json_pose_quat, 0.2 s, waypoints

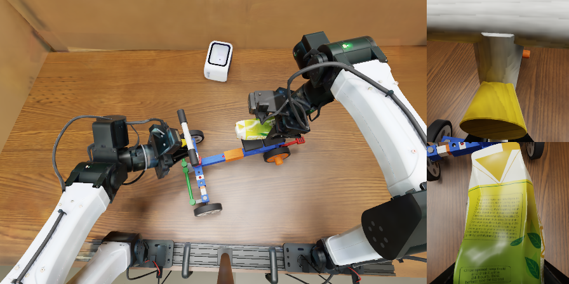R 298 -100 225, -6 45 -89, 100 8 -3, 55. L 248 100 200, 35 -84 -42, -92 -38 0, 14. Camera 42 6 748, 38 5 -92, 2 -100 -5
{"right": {"position": [0.298, -0.100, 0.225], "rotation": [0.180, -0.664, -0.711, -0.146], "gripper": 0.055}, "left": {"position": [0.248, 0.100, 0.200], "rotation": [0.300, 0.702, -0.468, 0.446], "gripper": 0.014}}

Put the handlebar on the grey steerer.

{"right": {"position": [0.302, -0.096, 0.221], "rotation": [0.205, -0.588, -0.767, -0.153], "gripper": 0.050}, "left": {"gripper": 0.000}}
